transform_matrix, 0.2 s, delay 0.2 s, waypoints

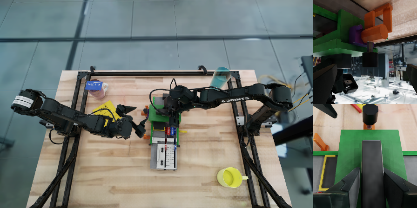R 73 -25 114, 4 70 -71, 100 -5 0, 24. L 57 92 128, 60 -64 -47, 72 69 -2, 80. Camera -262 10 937, 42 0 -91, 0 -100 -1
right matrix: 0.036 0.999 0.037 0.073 0.709 -0.051 0.704 -0.025 0.705 0.001 -0.709 0.114; gripper: 0.024
left matrix: -0.343 0.723 0.600 0.057 0.328 0.690 -0.645 0.092 -0.880 -0.024 -0.474 0.128; gripper: 0.080

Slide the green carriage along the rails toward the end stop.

right matrix: 0.041 0.999 0.036 0.079 0.701 -0.054 0.711 -0.025 0.712 -0.004 -0.702 0.114; gripper: 0.023
left matrix: -0.351 0.716 0.603 0.057 0.334 0.697 -0.634 0.092 -0.875 -0.021 -0.484 0.128; gripper: 0.081
